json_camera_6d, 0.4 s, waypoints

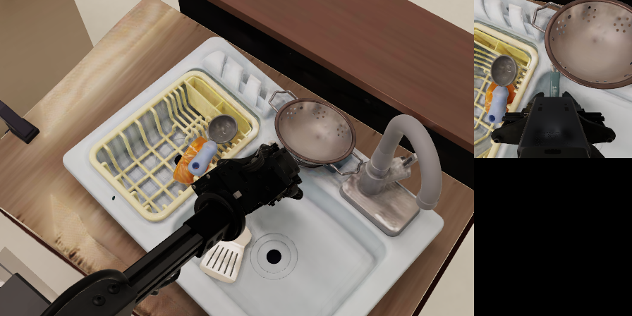R 24 27 726, -2 4 100, 93 37 0, 26. Camera 746, 0 -44 -90
{"arm": {"position": [0.024, 0.027, 0.726], "rotation": [0.373, -0.927, 0.045, 0.928, 0.373, 0.002], "gripper": 0.026}}

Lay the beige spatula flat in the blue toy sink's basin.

{"arm": {"position": [0.024, 0.031, 0.734], "rotation": [0.374, -0.926, 0.046, 0.927, 0.374, 0.003], "gripper": 0.000}}
